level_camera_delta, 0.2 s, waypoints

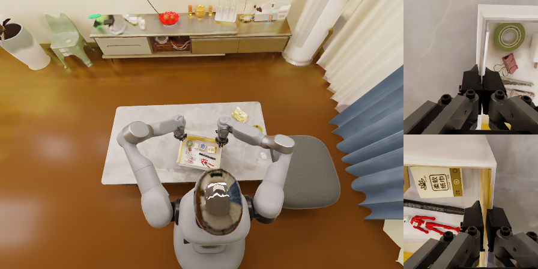R 126 1282 485, -1 99 -15, 99 -1 -14, 6. L -165 1274 535, 0 100 1, 99 0 -13, 4. Camera 1398, -1 91 42, 100 1 0

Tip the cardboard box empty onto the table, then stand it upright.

R508475520503500501494 L506480505501501500496
